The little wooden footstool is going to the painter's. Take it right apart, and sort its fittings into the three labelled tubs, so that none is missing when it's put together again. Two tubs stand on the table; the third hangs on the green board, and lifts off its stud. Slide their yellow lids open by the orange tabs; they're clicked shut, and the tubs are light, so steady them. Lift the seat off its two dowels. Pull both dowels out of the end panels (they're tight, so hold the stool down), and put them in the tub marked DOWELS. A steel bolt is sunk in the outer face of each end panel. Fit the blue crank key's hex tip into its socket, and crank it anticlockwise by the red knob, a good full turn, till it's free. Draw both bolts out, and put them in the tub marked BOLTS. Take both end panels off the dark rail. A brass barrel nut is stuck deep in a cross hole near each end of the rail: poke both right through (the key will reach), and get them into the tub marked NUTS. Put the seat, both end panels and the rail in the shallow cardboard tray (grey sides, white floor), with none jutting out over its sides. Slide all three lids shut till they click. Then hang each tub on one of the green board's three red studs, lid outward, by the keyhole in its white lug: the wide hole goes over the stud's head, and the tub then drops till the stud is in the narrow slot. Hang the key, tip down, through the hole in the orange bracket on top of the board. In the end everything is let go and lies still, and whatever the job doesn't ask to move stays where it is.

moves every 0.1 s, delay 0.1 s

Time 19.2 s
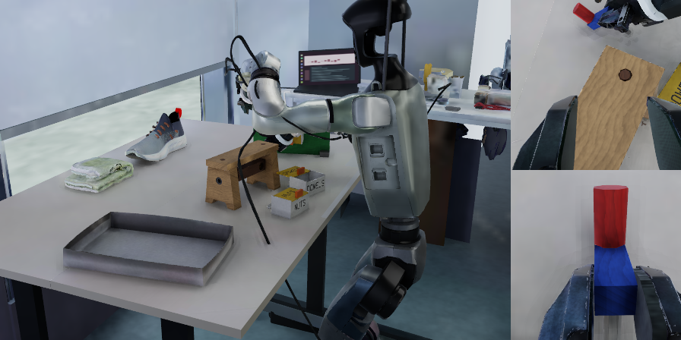C519 R503629643436569533545499589018e573603624 L500587602503570571598513483033e507569529

R501469496518489504490
R501474493519489503490
R502477491520489504490
R503479491521490503490
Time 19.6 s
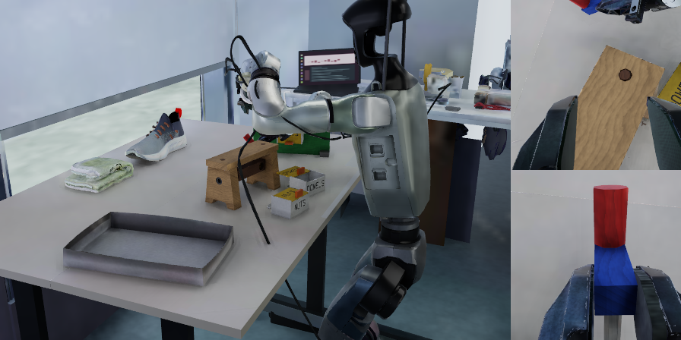C519 R503618642428559537534483592018e575601627 L500587602503570571598513483033e507569529

R504481489521490504490
R504482488521490504490
R505485488521490504490
R504486487521490504490
